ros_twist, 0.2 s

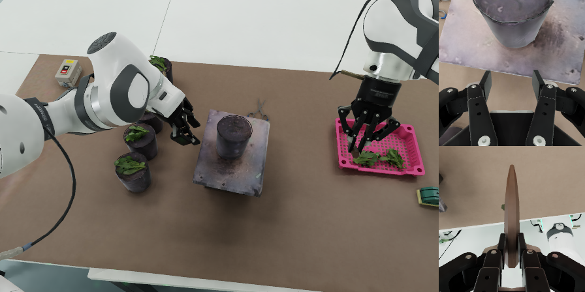R 411 -267 254, -53 13 -84, -22 -98 -1, 17. L 477 120 171, 5 -45 -89, -99 -11 0, 56. Camera -10 5 864, 54 6 -84, 9 -100 -1

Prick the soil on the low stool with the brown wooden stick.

right_twist: {linear: {x: -0.031, y: -0.103, z: -0.065}, angular: {x: -0.05, y: -0.36, z: 0.32}}
right_gripper: {position: 0.000}
left_twist: {linear: {x: 0.017, y: 0.029, z: -0.028}, angular: {x: 0.01, y: 0.00, z: -0.43}}
left_gripper: {position: 0.056}
